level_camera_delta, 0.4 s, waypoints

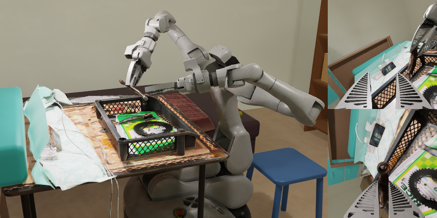R -149 482 1636, -32 68 -66, 39 73 56, 25. L -52 458 1471, -97 21 9, 17 40 90, 68. Camera 720, 0 34 94, 100 0 0

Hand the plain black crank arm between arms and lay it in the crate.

R500500500500500500475 L493500575467527508501
